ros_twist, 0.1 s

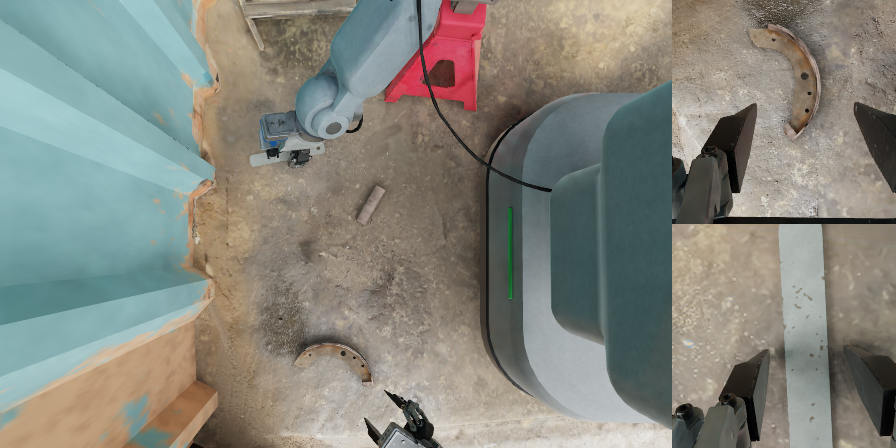R 452 -214 14, 30 6 -95, 21 -98 0, 47. L 266 278 187, 47 -33 -82, -57 -82 0, 60. Camera 343 0 1074, 0 -6 -100, -100 -1 0

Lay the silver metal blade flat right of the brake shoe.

right_twist: {linear: {x: -0.003, y: -0.003, z: -0.024}, angular: {x: 0.00, y: 0.00, z: 0.00}}
right_gripper: {position: 0.046}
left_twist: {linear: {x: 0.000, y: 0.000, z: 0.000}, angular: {x: 0.00, y: 0.00, z: 0.00}}
left_gripper: {position: 0.060}
